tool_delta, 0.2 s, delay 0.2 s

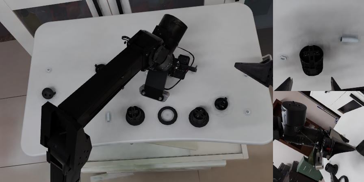R 152 670 350, -95 -3 32, 13 86 49, 49. L -16 780 424, 12 94 33, -93 -1 36, 50. Camera 849, -12 90 41, 99 13 0

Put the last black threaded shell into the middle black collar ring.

R500500500500500500501 L501498508500500501505
